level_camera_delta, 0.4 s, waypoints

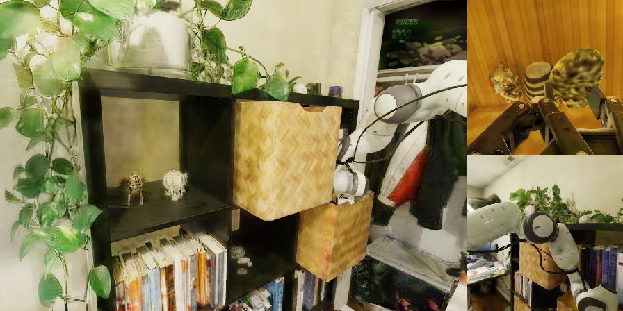R 489 547 968, -7 99 -9, 88 11 46, 40. Camera 646, 1 18 98, 100 -3 0

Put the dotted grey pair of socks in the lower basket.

R520522497497506494460
